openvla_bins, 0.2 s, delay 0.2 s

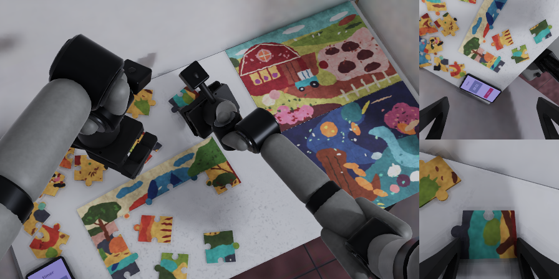R -36 -75 1218, -51 -22 83, 73 -63 28, 56. L -143 23 844, 3 41 91, 89 40 -21, 89. Camera 1095, 0 -41 -91

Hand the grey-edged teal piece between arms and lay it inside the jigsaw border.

129 123 115 128 128 128 142 128 128 128 128 128 128 253
